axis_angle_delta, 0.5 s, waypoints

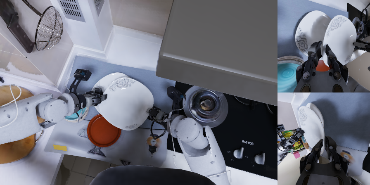R 408 -1 93, 42 60 -68, -16 -69 -71, 7. L 448 197 94, 47 -54 -70, -20 -84 51, 10. Camera 193 15 957, 32 4 -95, 12 -99 0

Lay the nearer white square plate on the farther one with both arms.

right position: 3.2 5.6 -1.2; rotation: 0.01 0.12 -0.99 4.0; gripper: 0.0
left position: 5.1 5.2 -1.2; rotation: 0.10 -0.10 -0.99 4.2; gripper: 0.0
